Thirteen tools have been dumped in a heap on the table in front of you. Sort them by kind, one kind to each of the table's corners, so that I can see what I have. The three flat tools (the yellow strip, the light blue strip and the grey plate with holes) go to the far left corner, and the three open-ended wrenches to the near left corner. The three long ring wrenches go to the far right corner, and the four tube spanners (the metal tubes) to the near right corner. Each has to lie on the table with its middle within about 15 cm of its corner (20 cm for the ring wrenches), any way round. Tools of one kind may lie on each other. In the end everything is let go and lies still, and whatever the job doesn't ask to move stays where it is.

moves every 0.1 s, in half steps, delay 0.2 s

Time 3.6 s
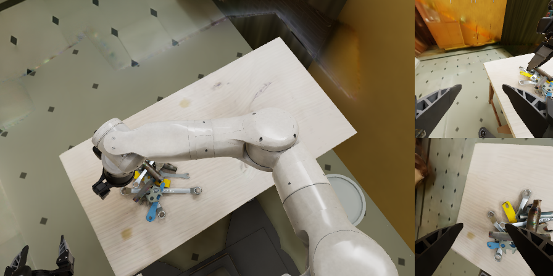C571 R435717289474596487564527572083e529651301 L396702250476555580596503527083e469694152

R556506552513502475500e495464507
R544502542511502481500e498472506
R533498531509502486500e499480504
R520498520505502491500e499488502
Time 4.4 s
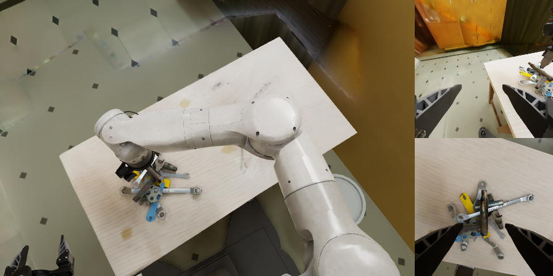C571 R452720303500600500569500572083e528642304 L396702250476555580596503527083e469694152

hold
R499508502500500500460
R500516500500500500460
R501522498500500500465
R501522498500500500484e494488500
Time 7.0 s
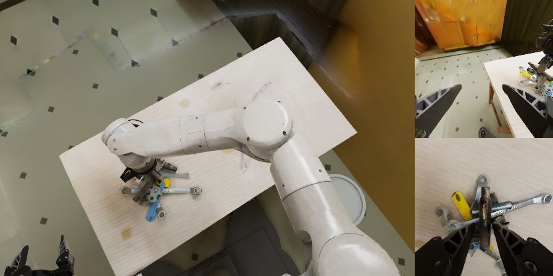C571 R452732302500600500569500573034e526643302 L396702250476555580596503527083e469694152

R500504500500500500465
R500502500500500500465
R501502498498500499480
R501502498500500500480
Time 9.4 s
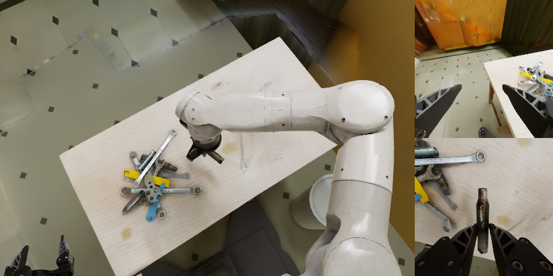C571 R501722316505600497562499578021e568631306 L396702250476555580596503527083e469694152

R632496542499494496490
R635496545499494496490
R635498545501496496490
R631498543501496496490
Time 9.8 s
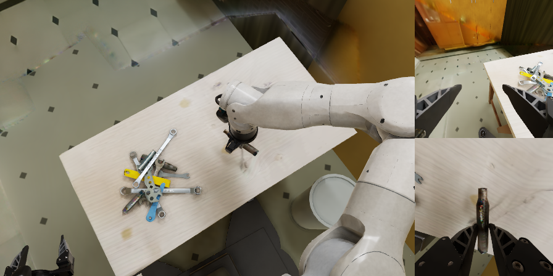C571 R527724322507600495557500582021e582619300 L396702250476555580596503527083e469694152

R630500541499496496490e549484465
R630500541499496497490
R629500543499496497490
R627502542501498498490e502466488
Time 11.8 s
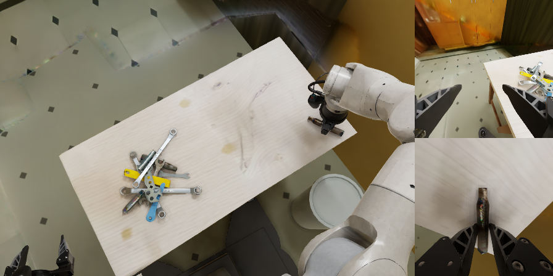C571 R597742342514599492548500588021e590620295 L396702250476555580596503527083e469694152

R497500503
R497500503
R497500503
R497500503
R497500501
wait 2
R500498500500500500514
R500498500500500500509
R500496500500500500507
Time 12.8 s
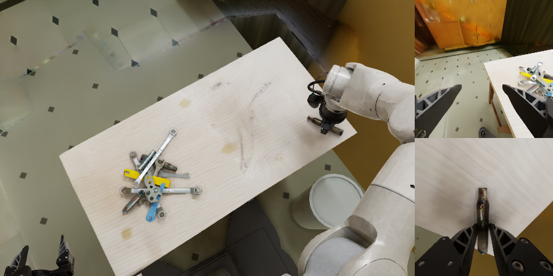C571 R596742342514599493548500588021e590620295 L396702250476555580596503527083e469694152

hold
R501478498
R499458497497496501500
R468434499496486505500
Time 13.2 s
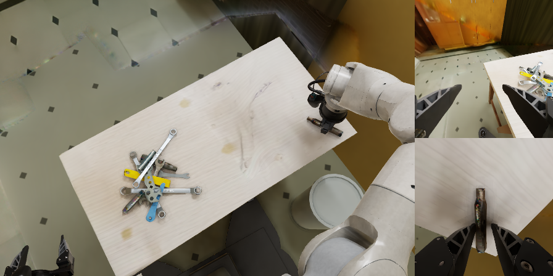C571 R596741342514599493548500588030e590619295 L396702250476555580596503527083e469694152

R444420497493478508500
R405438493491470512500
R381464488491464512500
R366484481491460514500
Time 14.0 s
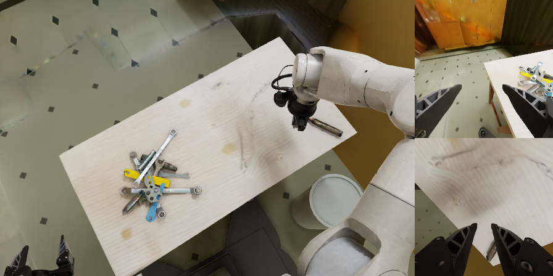C571 R562724338504599486510514599030e582606296 L396702250476555580596503527083e469694152

R370498478491456518500
R370496478491458518500
R368496482493458519500
R368496484495458519500
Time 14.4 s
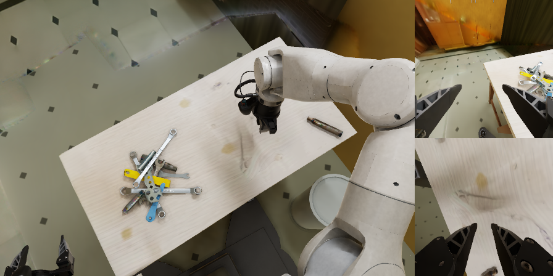C571 R535723333497598479477520595030e568606302 L396702250476555580596503527083e469694152

R370496483495458519500
R370496483497458520500
R370498483497460520500
R368498482497462520500
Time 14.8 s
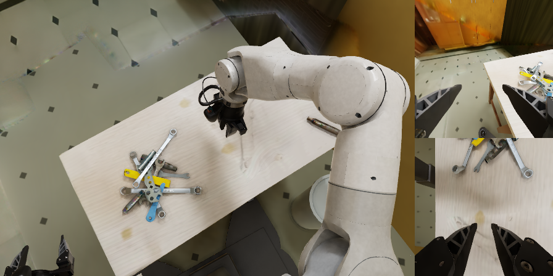C571 R507722330490596473446518583030e554609305 L396702250476555580596503527083e469694152

R368498484499464521500
R370498483499466519500
R374498484499468519500
R396504488501476515500
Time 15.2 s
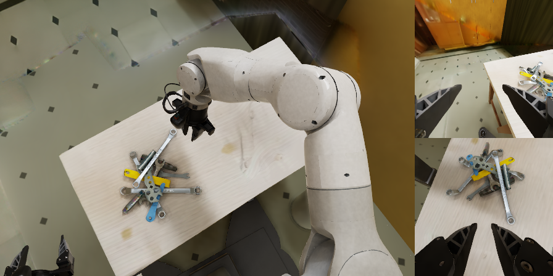C571 R483721326484593468426510567030e541614306 L396702250476555580596503527083e469694152

R422512491500482511500
R457524495500488506500
R482532498501494504500
R496528501
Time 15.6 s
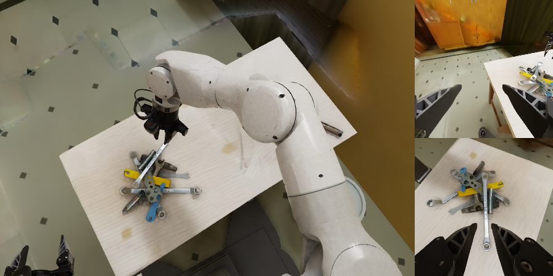C571 R461722323480591464414501551030e527622304 L396702250476555580596503527083e469694152

R498520499
R500510500
R502504501
hold
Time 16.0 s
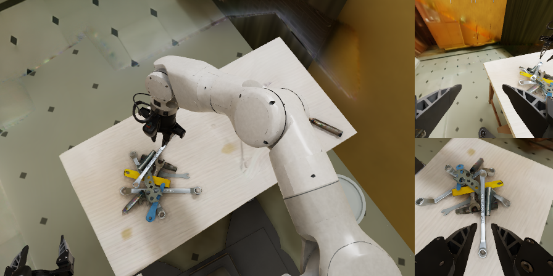C571 R460727323479591464413499549030e524627303 L396702250476555580596503527083e469694152

hold
R501538498
R499576496
R503570491
R503542497
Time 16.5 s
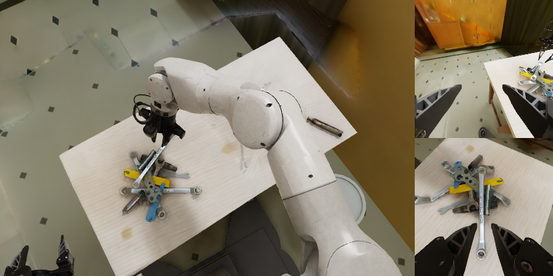C571 R459731323479591465413499549030e523629303 L396702250476555580596503527083e469694152

R499520502
R500516500
R500512500
R500510500
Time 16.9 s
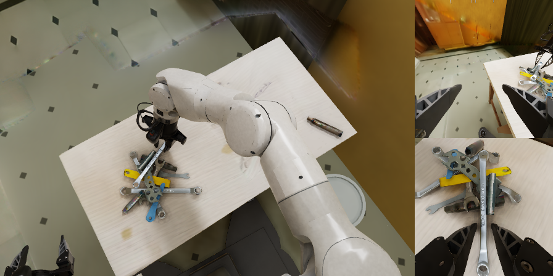C571 R460740323479591464413499549030e521636302 L396702250476555580596503527083e469694152

R500506500
hold
R502500501501500498470
R501500498500500500470
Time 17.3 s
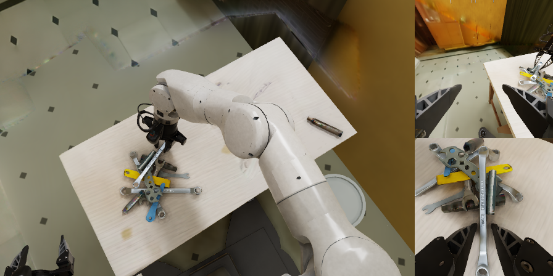C571 R459741323479591464413499549030e521638301 L396702250476555580596503527083e469694152

R501500498500500500484
R501500498500500500486
R502500501500500500486
R502500501500500500486
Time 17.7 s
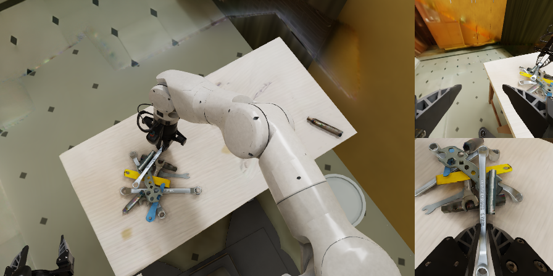C571 R459741323479591464413499549014e520638301 L396702250476555580596503527083e469694152

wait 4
R500478500
R500458500
R497422503
R495400502
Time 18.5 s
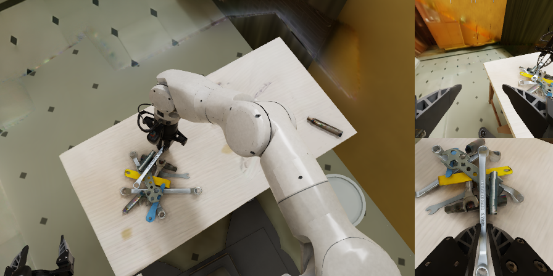C571 R460740322480591464413500549014e521637302 L396702250476555580596503527083e469694152

R520396520503514492490
R550408533505528485490
R584450550507538481490
R600486558507542481490
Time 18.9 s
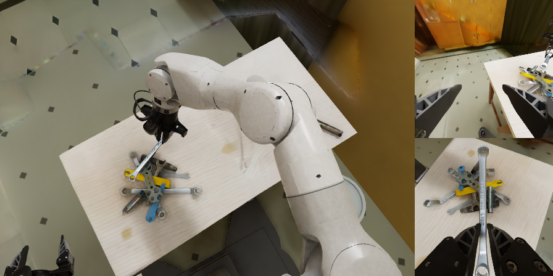C571 R462723324481592465415502553014e526623304 L396702250476555580596503527083e469694152

R612506560508546479490
R608504561509548480490
R604502559511548483490
R600502558511550483490
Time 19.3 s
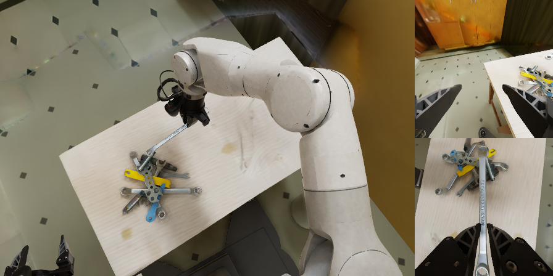C571 R485718337486596477440510579014e539613305 L396702250476555580596503527083e469694152

R598504557510550484490
R597504556511550487490
R597504556513550488490
R597504556515550488490
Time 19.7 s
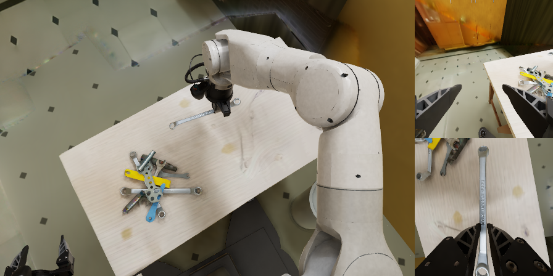C571 R506720349492599489474509596014e549610306 L396702250476555580596503527083e469694152

R597504556516550491490
R595504554515550493490
R595504554515550493490
R600502560517550494490e533510497
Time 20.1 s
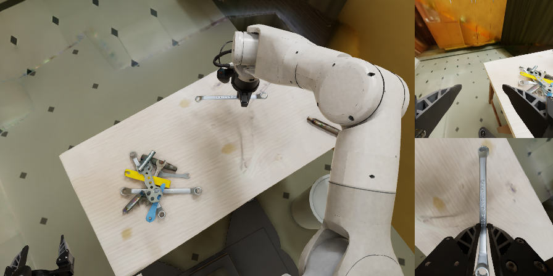C571 R524721359498600500506500600014e557611305 L396702250476555580596503527083e469694152

R603504561518550496490
R608506561520550497490
R610508561520550499490
R607510562519550501490
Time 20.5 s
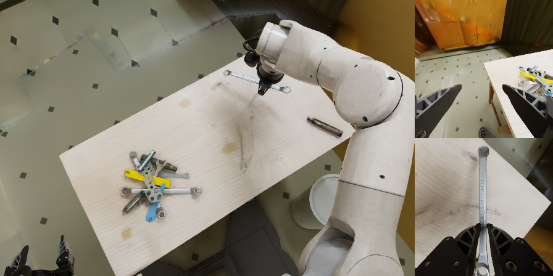C571 R547722372505599513545486588014e566614305 L396702250476555580596503527083e469694152

R603528561521548501490
R597546555520544503490
R564558534514532503490
R537560520510524502490
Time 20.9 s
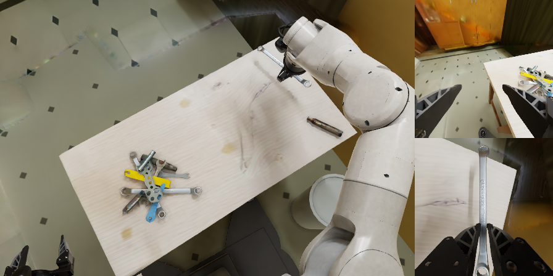C571 R566725383510597524570476567014e572620304 L396702250476555580596503527083e469694152

R510550508506514500490
R503536503503506499490
R497524503
R499516504
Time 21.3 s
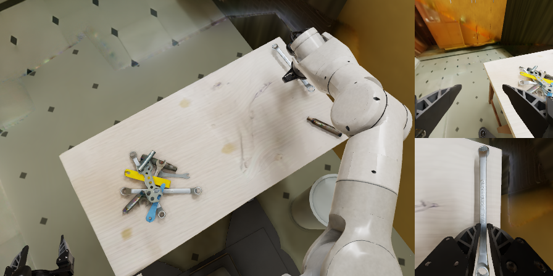C571 R575737388514595529582472551014e571632305 L396702250476555580596503527083e469694152

R499508504
R497502503
R495500502
R495500502
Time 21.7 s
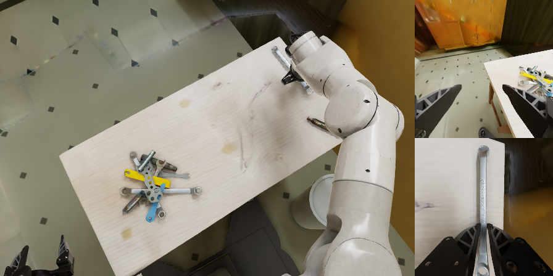C571 R576740388514595529582472551014e569634306 L396702250476555580596503527083e469694152

R495500502
R495500502
hold
hold
hold
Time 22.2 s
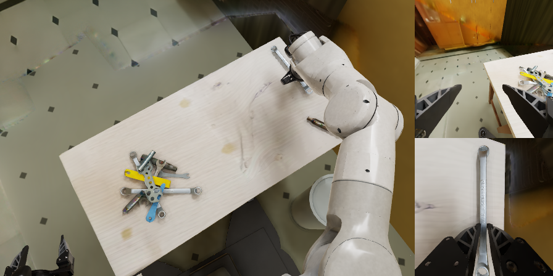C571 R575740388514595529582472551014e569635306 L396702250476555580596503527083e469694152

R500498500502500501514
R500498500502500501509
R501496498499500502507
hold
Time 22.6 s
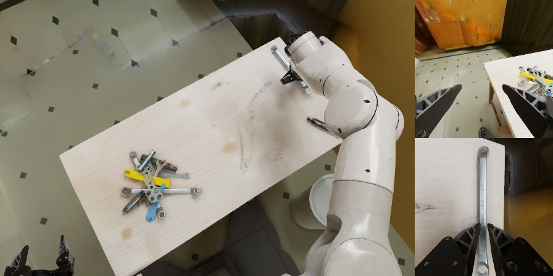C571 R575740388514594530582472550020e569634306 L396702250476555580596503527083e469694152

R504478501
R504460501499498497500
R477440487497486497500
R453430472493474495500
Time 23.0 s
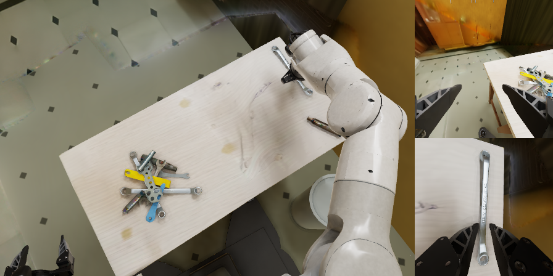C571 R575737388514595529582473551023e570632305 L396702250476555580596503527083e469694152

R417448453491464495506
R394472440489460494506
R385490430486456493500
R386492433488454493500
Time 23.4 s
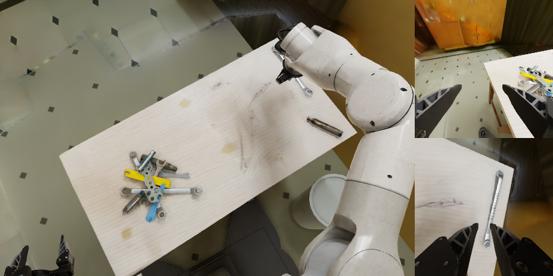C571 R564726381513596527569472567027e573620304 L396702250476555580596503527083e469694152

R387496431488452493500
R387496431488452493500e443462505
R388496434488450493500e433464503
R392494433488448493500
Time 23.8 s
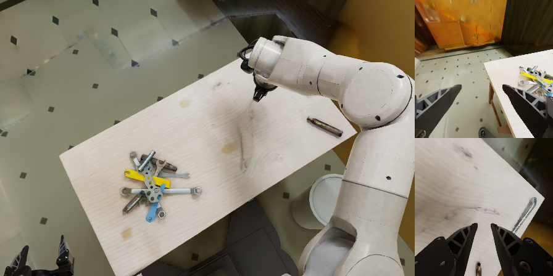C571 R544725369510597522545476586029e568614304 L396702250476555580596503527083e469694152

R393496431489448494500
R391496432489448496500
R387494431488448498500
R388494434491448497500
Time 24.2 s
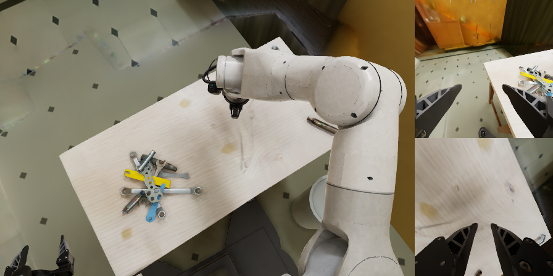C571 R518724354507599516505484599029e553607304 L396702250476555580596503527083e469694152

R391498432490446498500
R391500431488448498500
R392498433490450498500
R389496436493450502500
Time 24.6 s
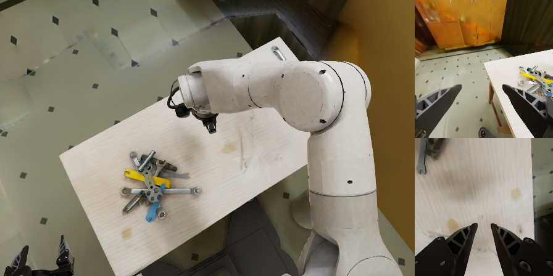C571 R495723341504599509468492594029e538605302 L396702250476555580596503527083e469694152

R389498436493452502500
R390498434491454501500
R393498438493458502500
R396500441495460502500
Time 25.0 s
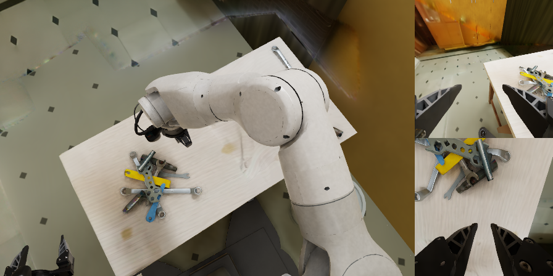C571 R472722327502600504437498577029e523606298 L396702250476555580596503527083e469694152

R421518454497470503500
R447532470497478503500
R478536485497486501500
R491534495500492500500
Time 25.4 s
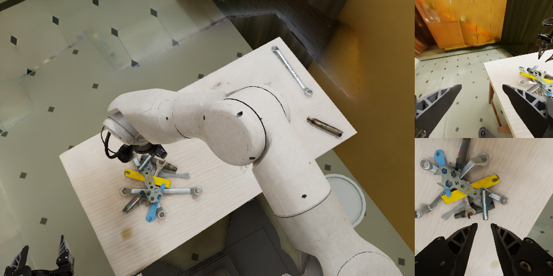C571 R454724317500600500419500559029e511611293 L396702250476555580596503527083e469694152

R500526500
R503520499
R502510501
R502506501
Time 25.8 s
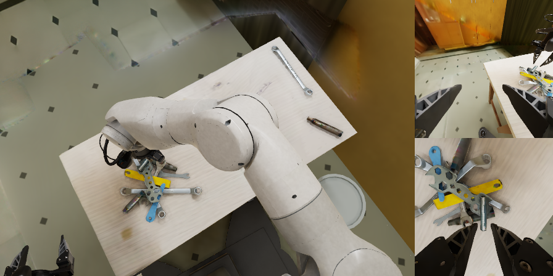C571 R452730315500600500417500555029e508616293 L396702250476555580596503527083e469694152

hold
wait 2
R502504501
R503508499
R503518497
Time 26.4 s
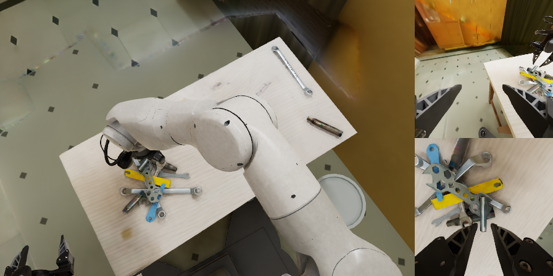C571 R452730315500600500416500555029e508617293 L396702250476555580596503527083e469694152

R501526498
R500522500
R500516500
R499510502
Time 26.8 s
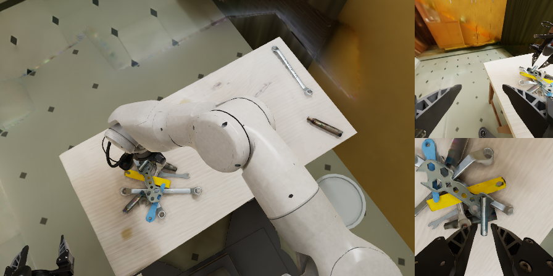C571 R452734315500600500416500555029e507619293 L396702250476555580596503527083e469694152

R500508500
R499504502500502500471
R500502500500500500471
R502500501500500500485
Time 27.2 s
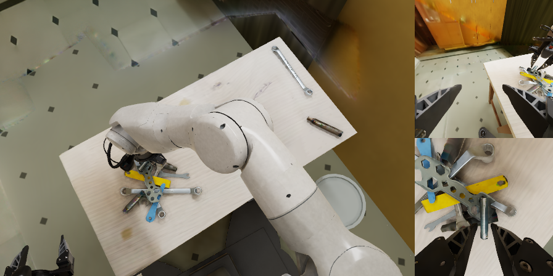C571 R452736315500600500416500555022e507620293 L396702250476555580596503527083e469694152

R500500500500500500486
R500500500500500500486
R500500500500500500486
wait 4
R500478500
R500456500
R518428509499508502490
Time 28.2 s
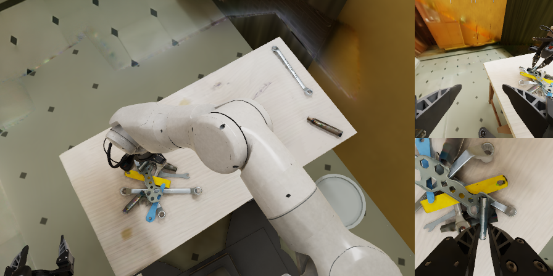C571 R452736315500600500417500555014e507621293 L396702250476555580596503527083e469694152

R538416514499516502490
R577442528500522500490
R607478533500526500490
R630500535499530497490
